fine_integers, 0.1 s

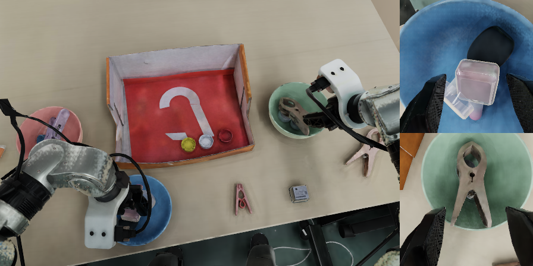R 355 -261 99, 40 24 -88, 42 -91 -5, 53. L 215 122 53, -20 -15 -97, 18 97 -19, 54. Camera 90 3 665, 41 -4 -91, -11 -99 0
35462,-26116,9923,-28463,-6006,-6826,5339,21476,12181,5337,-2937,-29278,2574,5394

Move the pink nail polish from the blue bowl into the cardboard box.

35464,-26091,9928,-28468,-6001,-6804,5420,21393,12163,5215,-2820,-29291,2608,1166
